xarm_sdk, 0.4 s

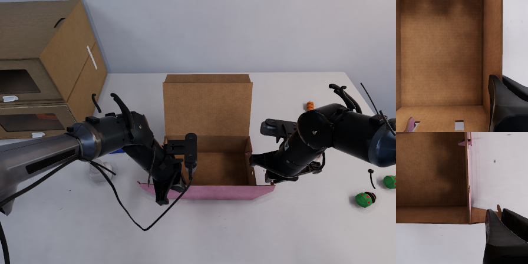R 289 -136 91, 15 13 -98, -6 -99 -14, 12. L 280 77 66, -2 -38 -92, -100 2 2, 2. Camera 10 31 575, 65 1 -76, -1 -100 -1
right.set_servo_cartesian([289.1, -135.9, 91.2, -171.9, -8.1, -4.7])
right.set_gripper_position(99)
left.set_servo_cartesian([280.5, 76.6, 66.0, 179.1, -22.5, -91.1])
left.set_gripper_position(21)

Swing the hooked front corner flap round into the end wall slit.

right.set_servo_cartesian([282.0, -120.1, 97.8, -174.5, -5.7, -21.1])
right.set_gripper_position(549)
left.set_servo_cartesian([280.5, 76.4, 66.0, 179.1, -22.4, -91.1])
left.set_gripper_position(0)
